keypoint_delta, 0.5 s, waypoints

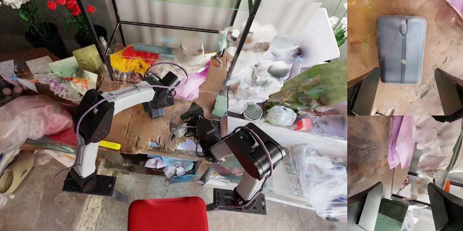R 109 787 448, -38 29 88, -11 -96 27, 72. L -58 810 483, -14 87 47, 96 -1 30, 86. Camera 864, 2 88 47, 100 -2 0

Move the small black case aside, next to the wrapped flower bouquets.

R500500500500504499500496501 L491525508503505494494500494
